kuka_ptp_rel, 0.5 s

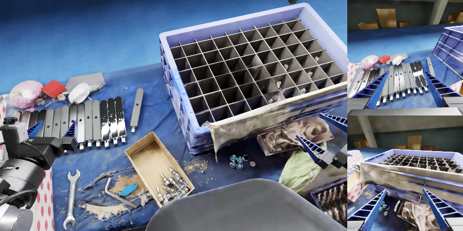R joints 74 -51 -52 -125 10 -42 -10, 250 -410 233, 89 38 -24, 39 -92 1, 103. L joints 1 44 23 -137 51 58 82, 450 287 210, 90 -27 -35, -27 -96 2, 97. Camera 143 15 744, 42 -11 -90, -25 -97 0

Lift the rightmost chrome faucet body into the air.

L: PTP_REL {A1 -17.74, A2 3.40, A3 -14.46, A4 2.44, A5 -7.25, A6 16.01, A7 -11.50}
L: GRIP(77.1)
